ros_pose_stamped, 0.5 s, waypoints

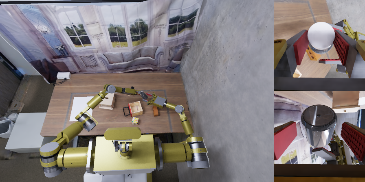R 568 -171 206, 52 82 -23, -84 54 1, 68. L 587 -134 232, 13 -83 -55, -35 -56 75, 39. Camera -148 -44 1482, 52 -3 -85, -5 -100 1
right_pose: {position: {x: 0.5680, y: -0.1712, z: 0.2056}, orientation: {x: -0.374, y: 0.691, z: 0.300, w: 0.541}}
right_gripper: {position: 0.0682}
left_pose: {position: {x: 0.5872, y: -0.1339, z: 0.2318}, orientation: {x: 0.871, y: -0.129, z: 0.141, w: 0.453}}
left_gripper: {position: 0.0388}

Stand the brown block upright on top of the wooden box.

right_pose: {position: {x: 0.5507, y: -0.2466, z: 0.2025}, orientation: {x: -0.328, y: 0.757, z: 0.262, w: 0.501}}
right_gripper: {position: 0.0694}
left_pose: {position: {x: 0.5708, y: -0.1205, z: 0.2158}, orientation: {x: 0.862, y: -0.258, z: 0.171, w: 0.400}}
left_gripper: {position: 0.0237}
